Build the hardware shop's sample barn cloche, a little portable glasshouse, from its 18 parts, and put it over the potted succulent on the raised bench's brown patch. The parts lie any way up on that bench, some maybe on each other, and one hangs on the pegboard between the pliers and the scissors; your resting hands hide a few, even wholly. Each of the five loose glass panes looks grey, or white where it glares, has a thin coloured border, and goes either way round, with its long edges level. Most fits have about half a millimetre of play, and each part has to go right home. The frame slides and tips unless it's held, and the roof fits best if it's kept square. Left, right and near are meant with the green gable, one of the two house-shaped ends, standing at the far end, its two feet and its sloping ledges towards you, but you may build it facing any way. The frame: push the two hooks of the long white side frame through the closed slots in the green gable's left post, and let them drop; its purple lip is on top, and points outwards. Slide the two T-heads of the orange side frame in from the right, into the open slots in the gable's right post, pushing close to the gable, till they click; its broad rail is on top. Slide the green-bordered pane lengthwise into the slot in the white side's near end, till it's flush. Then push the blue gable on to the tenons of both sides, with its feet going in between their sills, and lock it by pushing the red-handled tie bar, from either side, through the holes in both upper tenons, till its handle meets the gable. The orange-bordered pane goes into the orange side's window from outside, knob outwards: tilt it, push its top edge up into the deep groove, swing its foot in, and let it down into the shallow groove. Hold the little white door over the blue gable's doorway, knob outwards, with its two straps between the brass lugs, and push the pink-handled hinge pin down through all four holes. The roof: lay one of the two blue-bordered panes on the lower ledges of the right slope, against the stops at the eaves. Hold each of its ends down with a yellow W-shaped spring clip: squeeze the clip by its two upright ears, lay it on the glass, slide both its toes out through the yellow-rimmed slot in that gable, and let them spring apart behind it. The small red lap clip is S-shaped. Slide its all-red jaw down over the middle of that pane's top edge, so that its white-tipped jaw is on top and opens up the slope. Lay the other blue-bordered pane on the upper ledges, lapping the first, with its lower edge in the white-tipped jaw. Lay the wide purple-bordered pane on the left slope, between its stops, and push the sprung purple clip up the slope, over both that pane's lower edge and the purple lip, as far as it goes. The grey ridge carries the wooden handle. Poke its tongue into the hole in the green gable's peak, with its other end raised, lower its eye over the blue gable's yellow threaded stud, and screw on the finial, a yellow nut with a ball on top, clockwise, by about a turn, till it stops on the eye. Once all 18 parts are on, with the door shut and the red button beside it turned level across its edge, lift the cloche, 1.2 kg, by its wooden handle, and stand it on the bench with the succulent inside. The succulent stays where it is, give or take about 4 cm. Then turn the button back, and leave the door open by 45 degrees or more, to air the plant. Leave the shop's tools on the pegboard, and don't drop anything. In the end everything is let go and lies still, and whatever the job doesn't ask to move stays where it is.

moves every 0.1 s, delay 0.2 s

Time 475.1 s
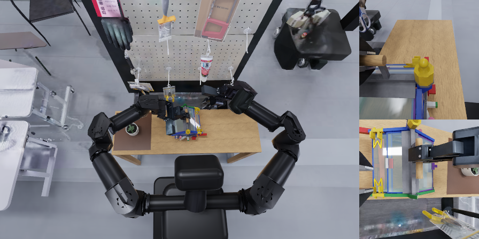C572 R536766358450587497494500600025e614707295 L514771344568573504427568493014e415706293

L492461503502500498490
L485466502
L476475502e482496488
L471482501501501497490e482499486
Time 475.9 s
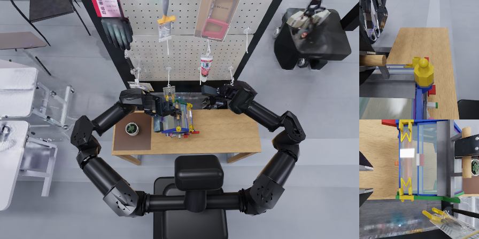C572 R536766358450587497494500600025e614707295 L498758342569572503428569495014e405701286

L474489504
L472488501502501497490
L473489503
L473489504
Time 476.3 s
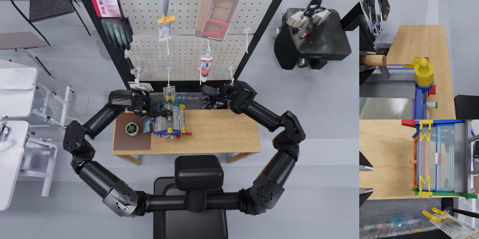C572 R536766358450587497494500600025e614707295 L485758340569573502428569496014e400700281

L472487502501500497490
L474489503
L473490504e493502491
L471488502502500497490e493502491
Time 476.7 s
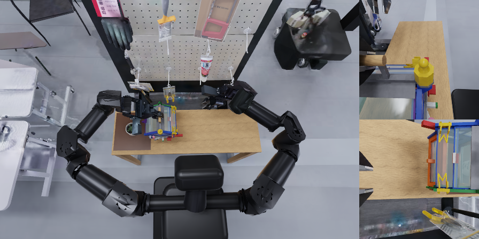C572 R536766358450587497494500600025e614707295 L472759339568573502427568495014e396699276

L473491503
L473491503
L471489501501501497490
L473490503
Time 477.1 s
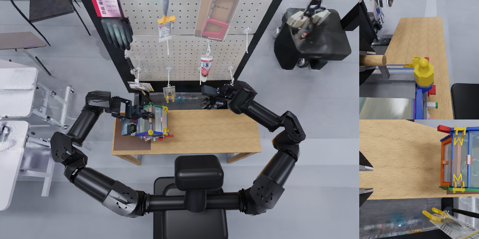C572 R536766358450587497494500600025e614707295 L460758337569573502428569496014e394699273

L473490504
L471489502502500497490
L473491502
L473491503501499498490
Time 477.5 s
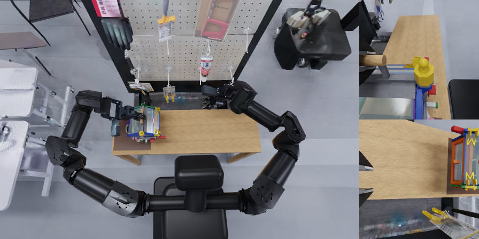C572 R536766358450587497494500600025e614707295 L447758335569573501427569498014e393699272

L472489501501500496490
L474491503502499497490
L476491503502499497490
L473492501
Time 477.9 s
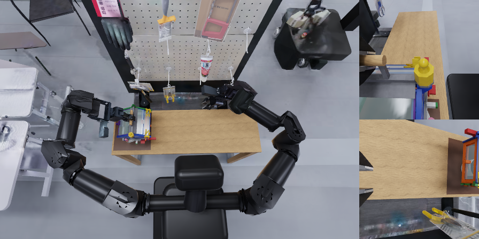C572 R536766358450587497494500600025e614707295 L434758334569573501427569498014e392698271

L478501501
L489509501
L499517502e501499502
L502522501e502500503
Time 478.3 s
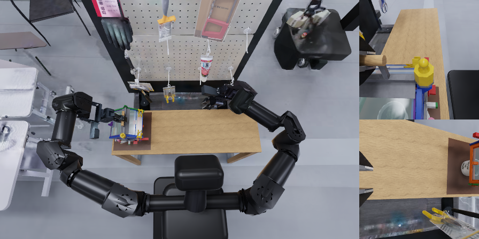C572 R536766358450587497494500600025e614707295 L424761334569572502428569498014e391695270

L502522501
L504517503
L504512502
L503509503
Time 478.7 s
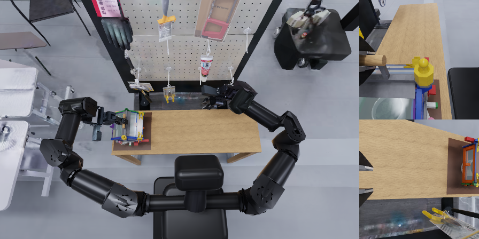C572 R536766358450587497494500600025e614707295 L424772333569572501428569498014e392697271

L503507503
L504505503
L503503503
L503502504e503497505
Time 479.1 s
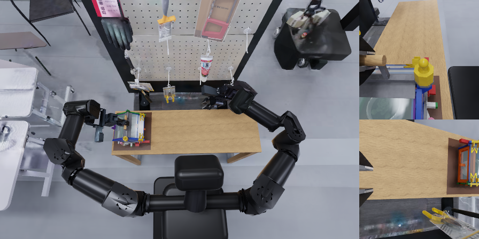C572 R536766358450587497494500600025e614707295 L424777333569572501428569498014e392699272

L503500504e503496505
L503498504
L503501504
L503502504
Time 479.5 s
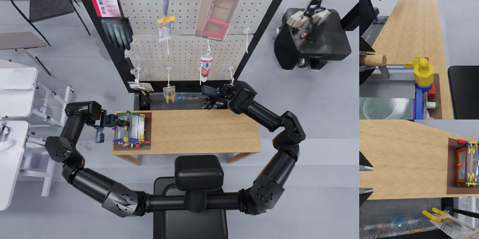C572 R536766358450587497494500600025e614707295 L423779333569572501428569498014e393699272

L503501503
L503500502
L503500501
L503500501
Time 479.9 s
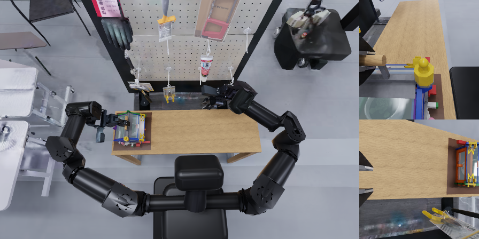C572 R536766358450587497494500600025e614707295 L424780334570571502429570498014e393699273

L503500501
L503500501
L503500501
L502500501
L502499500
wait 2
L501500500500501500522
L501500500500501500522
L501500500499501500518
L497500500500500500505
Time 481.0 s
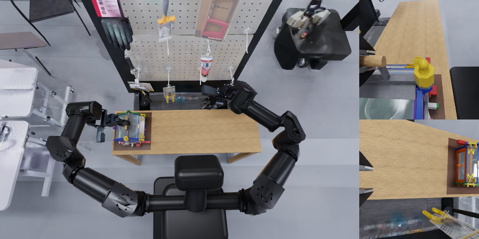C572 R536766358450587497494500600025e614707295 L425780334570571502429571499031e393699273

L497500500
L496501499
L496501499
L496501500
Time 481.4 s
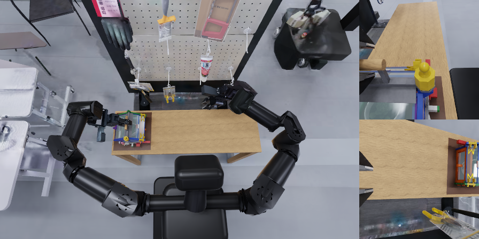C572 R536766358450587497494500600025e614707295 L425779334571570501430571500035e394699273

L496501500
L496501500
L496501499
L497501499
L497501499
L498500500
L497500500
L497501499
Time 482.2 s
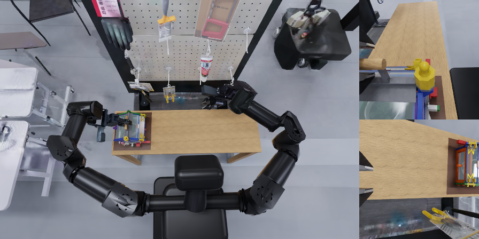C572 R536766358450587497494500600025e614707295 L425779334571571502429571500035e394699273

L498501499
L498500499
L498500499
L497500500
L497500500
L490493500
L484486500
L484484500
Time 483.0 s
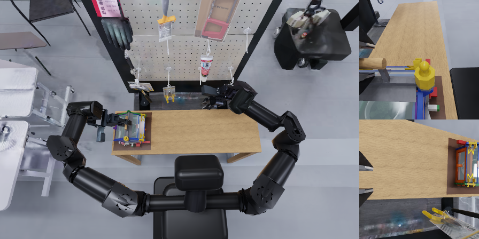C572 R536766358450587497494500600025e614707295 L424779334571571501429571500035e393698273

L487485498500499502500
L491483495500499503494
L495481494500499503494
L500476490501499504500
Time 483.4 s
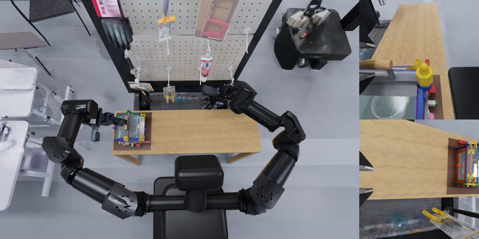C572 R536766358450587497494500600025e614707295 L419772333569572501428569499034e391695270

L504472486502500507500
L506475480503500511500
L509480477504499513500
L510486472504499516500e484492461
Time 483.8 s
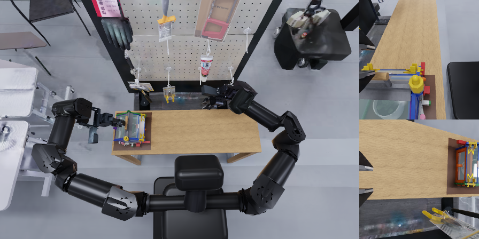C572 R536766358450587497494500600025e614707295 L421762327561579504421561499030e387692261

L512490471504499517500
L514496471504500517500
L514500474504500517500
L515506476504500517500
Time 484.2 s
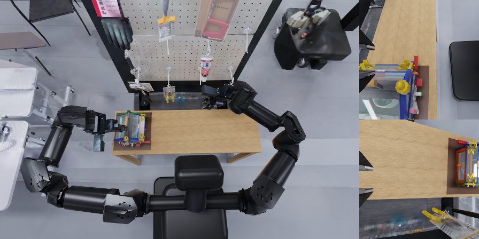C572 R536766358450587497494500600025e614707295 L426758317539592509408539499030e382690248

L515510478504500516500
L515516479503500515500
L514521481503500514500
L509528486502500509500
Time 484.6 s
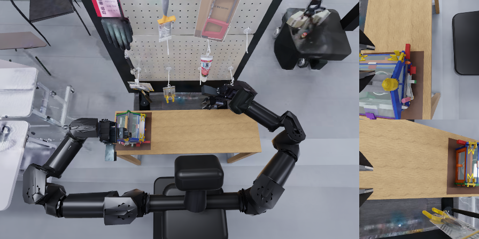C572 R536766358450587497494500600025e614707295 L431762309515598515401515499030e381692240

L505534491501500505500
L503529494500500504500
L503529495
L501533498499500501500
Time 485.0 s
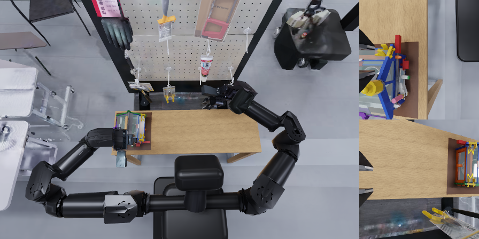C572 R536766358450587497494500600025e614707295 L434774306504598517400504499030e381693241

L499537497499499502500
L499523498
L499523497
L499531501500500502500
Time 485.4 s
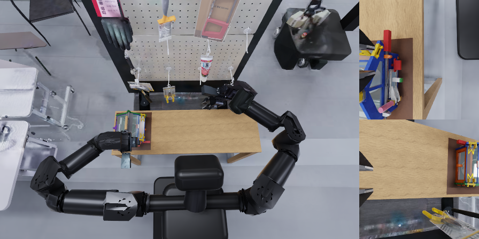C572 R536766358450587497494500600025e614707295 L435786305502599517400503499030e382695246

L499537497
L499523497
L498519498e502510504
L499520501501500502500e503511506
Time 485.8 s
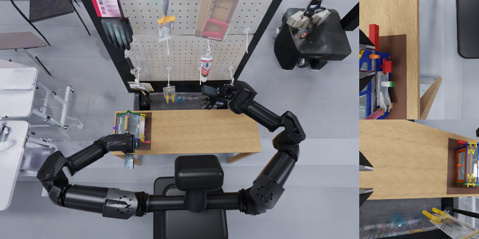C572 R536766358450587497494500600025e614707295 L435797306501599517400501499030e383697250

L499521499
L499517499
L497512500
L497509500
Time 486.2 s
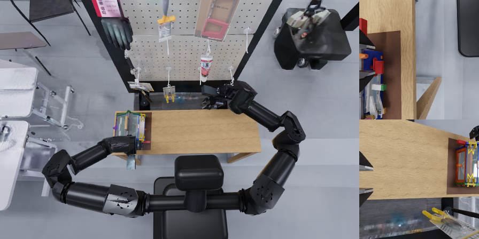C572 R536766358450587497494500600025e614707295 L436805306500598518400500499030e384700253

L498508501
L498509501
L498509501
L498508500
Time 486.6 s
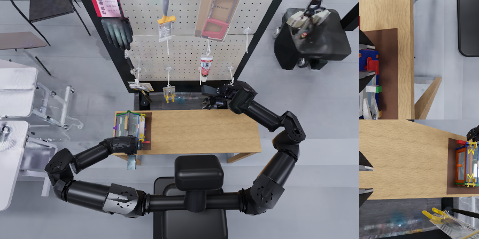C572 R536766358450587497494500600025e614707295 L436808307500598518400500499030e385702254

L498508500
L498505500
L498503500
L498501500
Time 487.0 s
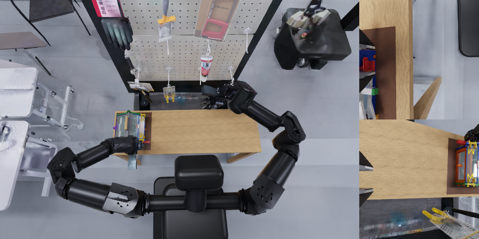C572 R536766358450587497494500600025e614707295 L436811307500598518400500499030e386702256

L498501500
L498501500
L498501500
L498501500
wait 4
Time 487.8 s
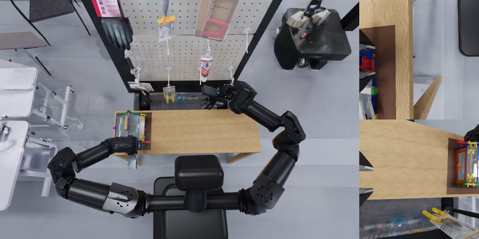C572 R536766358450587497494500600025e614707295 L435811307499598518400500499030e386703256

L500502499
L501505499
L501506499
L500506499
L500506500
L500506500
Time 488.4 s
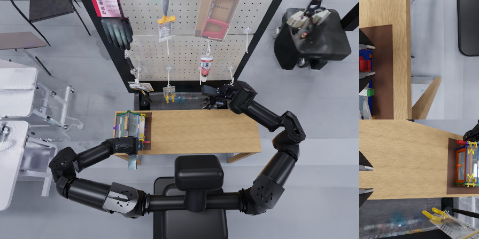C572 R536766358450587497494500600025e614707295 L435813307499598518400500499030e386703257

L500506500
L500506500
L501506500
L503506499
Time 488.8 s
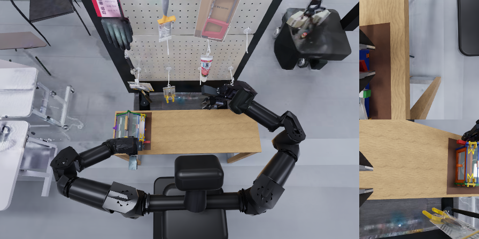C572 R536766358450587497494500600025e614707295 L435815307499598518400499499031e387704258

L503503499
L502501499
hold
hold
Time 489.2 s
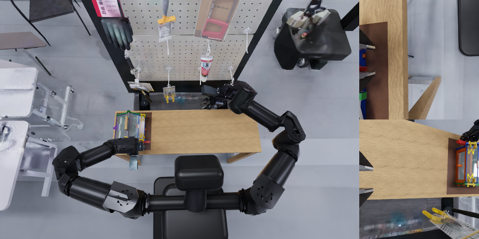C572 R536766358450587497494500600025e614707295 L436817307499598518400499499030e387705258

L498500500500500500489
L496500500500500500489
L494500500500500500485
L494499500500500500490
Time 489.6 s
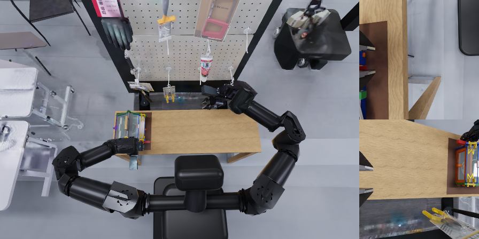C572 R536766358450587497494500600025e614707295 L435817307499598518400499499022e387705258

L495499500500500500490
L496499500500500500494
L497500500
L499500501
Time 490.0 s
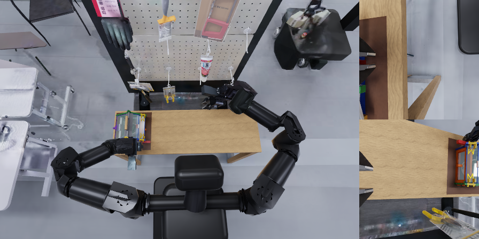C572 R536766358450587497494500600025e614707295 L433817306499598518400499499008e386704257

hold
hold
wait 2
L500499500500500500515
L500499500500500500515
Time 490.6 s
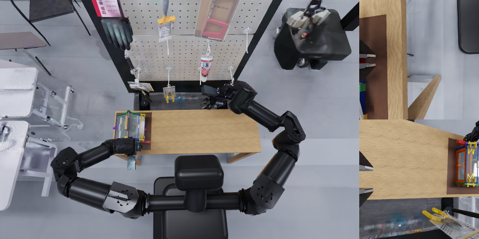C572 R536766358450587497494500600025e614707295 L433817306499598518400499499007e386704257

L500499500500499500510
hold
hold
hold
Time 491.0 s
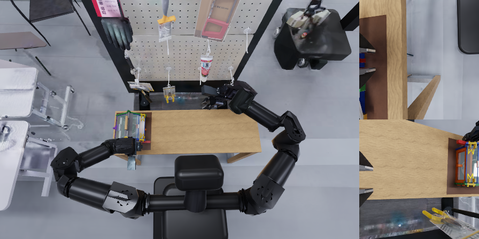C572 R536766358450587497494500600025e614707295 L433817306499598517400499499021e386704256

hold
L499492499
L498485498
L498485499502501500500
L496489499503501500500
L492493498505500500500
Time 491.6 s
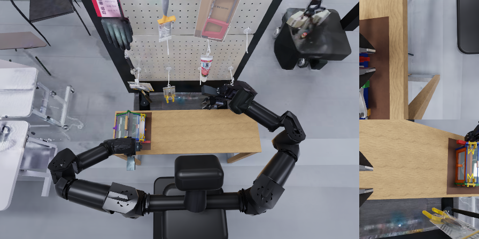C572 R536766358450587497494500600025e614707295 L432812306499598518400499498021e385702254

L489495499506500499500
L487499496506500499500
L485501496508500500500
L488504495506500500500
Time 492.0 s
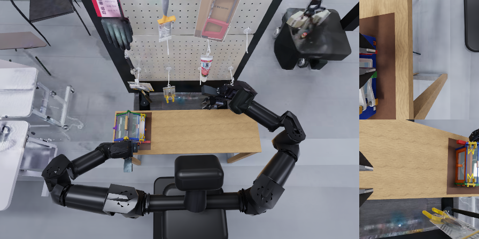C572 R536766358450587497494500600025e614707295 L427810306499596529400499499021e383700246

L491506495504500500500
L495508499
L498509499
L499508502
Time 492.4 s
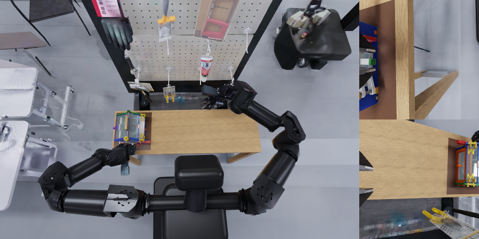C572 R536766358450587497494500600025e614707295 L423812305499594534400499498021e382700243

L499508502
L499508502
L500508501
L500507501
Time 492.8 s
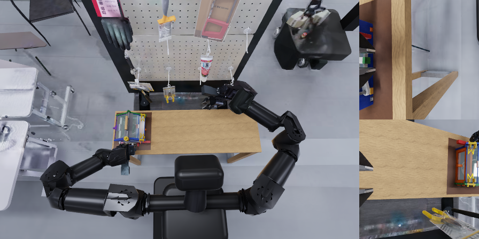C572 R536766358450587497494500600025e614707295 L423815306499594534400499498021e383701244

L500504500500500500478
L500502500500500500478
L500501499500501500489
L500501498500501500490
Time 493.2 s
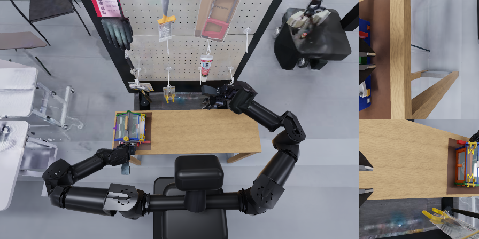C572 R536766358450587497494500600025e614707295 L423816306499594535400499498010e383702246

L500501498500500500490
L500501498499500500490
L500501498
hold
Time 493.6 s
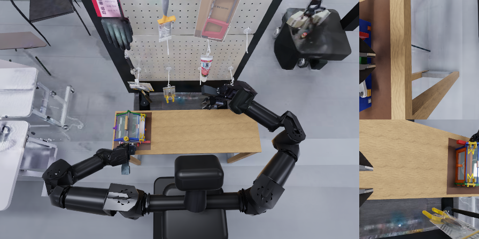C572 R536766358450587497494500600025e614707295 L423816306499594535400499499010e383702245

hold
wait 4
L499501497500504500490
L498501495500509500490
L498501494500511500490
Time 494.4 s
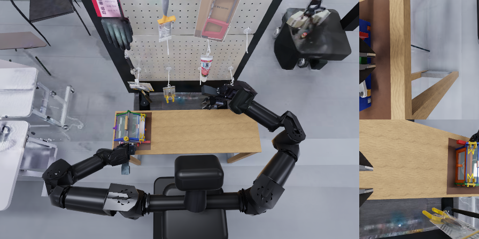C572 R536766358450587497494500600025e614707295 L423816306499594535400499501010e383701245

L498501494500512500490
L497501493499512500490
L497500493499512500490
L496500493500512500490
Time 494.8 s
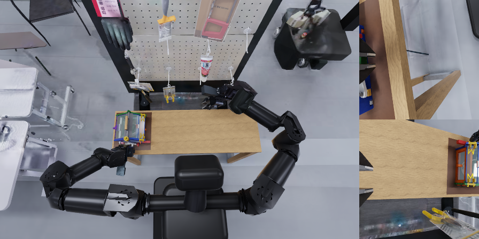C572 R536766358450587497494500600025e614707295 L422816304505594534402499519010e382700243

L496501494500512500490
L496501494500512500490
L496500494500512500490
L496500494499512500490
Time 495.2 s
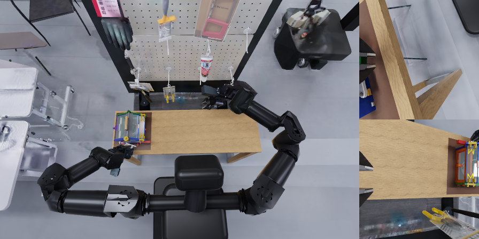C572 R536766358450587497494500600025e614707295 L421816302512594533407499537010e382699241

L495500495499512500490
L495500495500511500490
L495501495500511500490
L495501495500512500490
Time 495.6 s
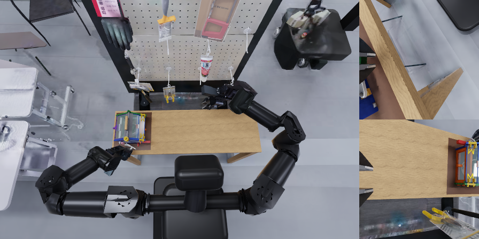C572 R536766358450587497494500600025e614707295 L419816300518594529415499553010e382698239

L494500496500512500490
L494500496500512500490
L494500496500512500490
L494500497500511500490
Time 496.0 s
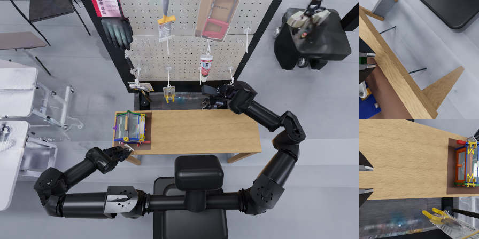C572 R536766358450587497494500600025e614707295 L417816298523594525429499570010e381698237

L494500497500511500490
L494501497500512500490
L494501497500512500490
L494500498500511500490
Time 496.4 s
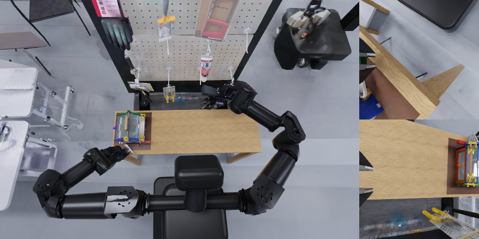C572 R536766358450587497494500600025e614707295 L415816297527594521440499580010e381698236

L494500498500510500490
L496501498500506500490
L499501499
hold
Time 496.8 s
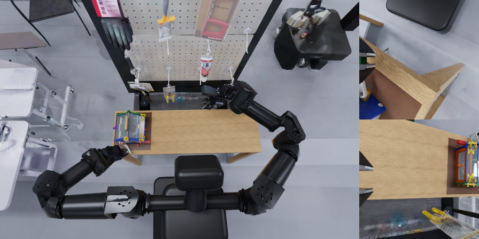C572 R536766358450587497494500600025e614707295 L413816297530594517452500588010e381698236

hold
L500500499500500500516
L501500500500500500516
L501499500500500500513
L501498502
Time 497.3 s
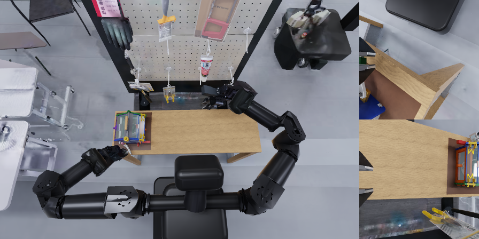C572 R536766358450587497494500600025e614707295 L413817296530594516452500588022e381697235

L498488501
L495478499
L494467499
L496462497
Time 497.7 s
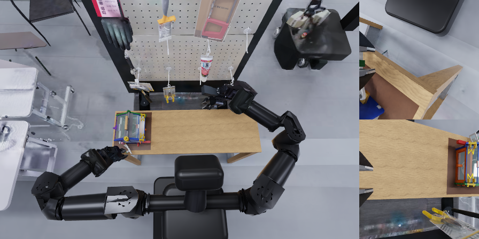C572 R536766358450587497494500600025e614707295 L411811294529594515452501587025e381695230

L497463497
L498465497
L500479500
L501492503
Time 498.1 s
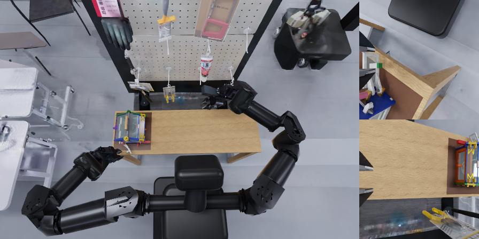C572 R536766358450587497494500600025e614707295 L410799291530594515451501587025e382692221

L501498503
L500498503
L500498503
L500498503
L500498503
L500498503
L500498502
